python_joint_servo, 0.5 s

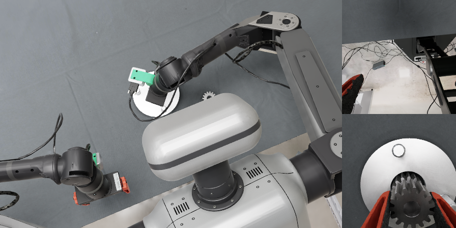R joints 16 163 -65 -37 -84 50, 358 2 53, 17 20 -97, 76 -65 0, 42. L joints -28 129 -19 -1 87 -102, 129 229 166, -29 -4 -96, -11 -99 7, 97. Camera 67 83 1316, 16 -7 -98, -40 -92 0
right.servo_j([0.275, 2.850, -1.136, -0.646, -1.474, 0.877])
right.gripper.move(0.042)
left.servo_j([-0.494, 2.253, -0.329, -0.021, 1.519, -1.775])
left.gripper.move(0.097)

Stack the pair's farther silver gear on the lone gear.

right.servo_j([0.257, 2.851, -1.150, -0.661, -1.471, 0.865])
right.gripper.move(0.028)
